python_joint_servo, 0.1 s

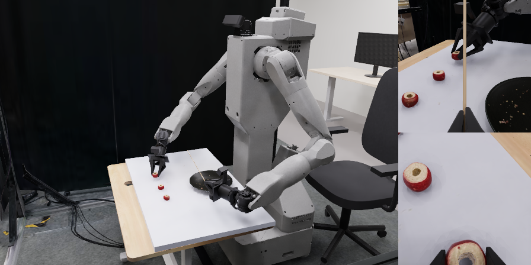R joints -35 -34 68 88 -38 -23 12, 577 56 30, 38 70 -60, 88 -47 1, 30. L joints -20 32 13 -88 35 -15 78, 419 349 99, 42 -91 0, -91 -42 -1, 1. Camera 872 1497 780, -32 -88 -34, -94 34 0
right.servo_j([-0.609, -0.586, 1.181, 1.531, -0.658, -0.404, 0.211])
right.gripper.move(0.030)
left.servo_j([-0.342, 0.551, 0.227, -1.532, 0.603, -0.259, 1.356])
left.gripper.move(0.001)

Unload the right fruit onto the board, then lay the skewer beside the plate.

right.servo_j([-0.604, -0.580, 1.188, 1.513, -0.655, -0.390, 0.217])
right.gripper.move(0.028)
left.gripper.move(0.000)
